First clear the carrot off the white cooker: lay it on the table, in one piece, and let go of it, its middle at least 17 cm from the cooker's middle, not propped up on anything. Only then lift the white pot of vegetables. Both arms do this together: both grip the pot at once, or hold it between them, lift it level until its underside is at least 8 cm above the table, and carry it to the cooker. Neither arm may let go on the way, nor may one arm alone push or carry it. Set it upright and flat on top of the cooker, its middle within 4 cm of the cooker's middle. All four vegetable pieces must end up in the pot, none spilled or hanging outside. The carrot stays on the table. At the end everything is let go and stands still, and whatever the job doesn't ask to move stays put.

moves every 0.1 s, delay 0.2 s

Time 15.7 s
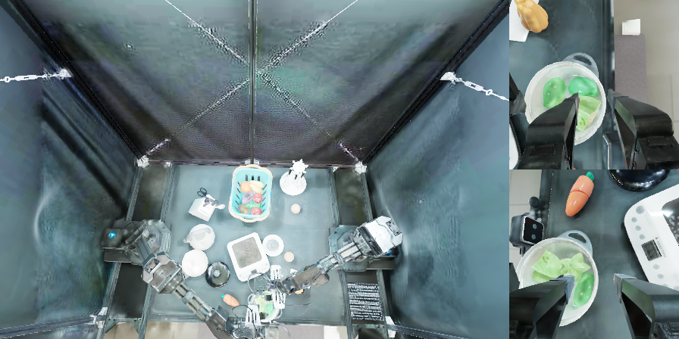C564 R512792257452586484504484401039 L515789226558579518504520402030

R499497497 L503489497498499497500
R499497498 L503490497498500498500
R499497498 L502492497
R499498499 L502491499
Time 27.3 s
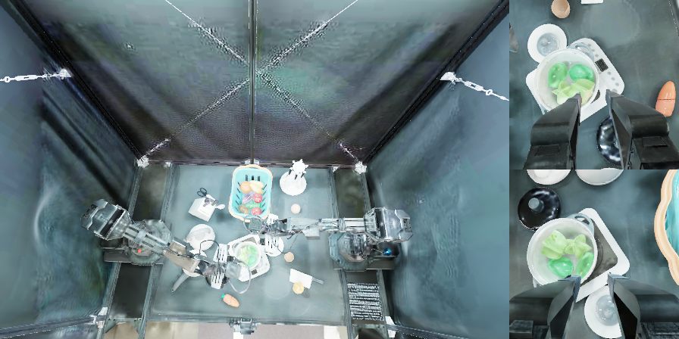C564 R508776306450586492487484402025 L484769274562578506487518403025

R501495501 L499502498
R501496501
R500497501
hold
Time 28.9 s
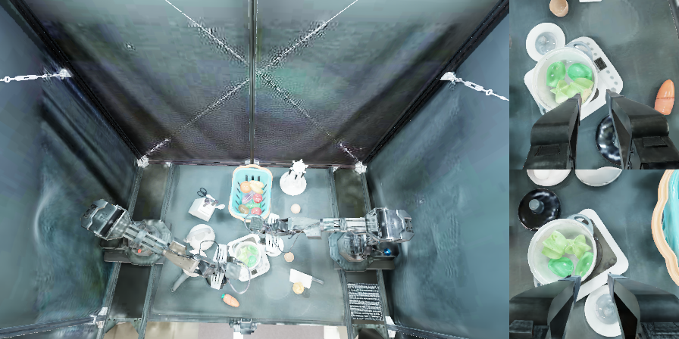C564 R508775306450586493487484402025 L484770274562578506486518403025

done
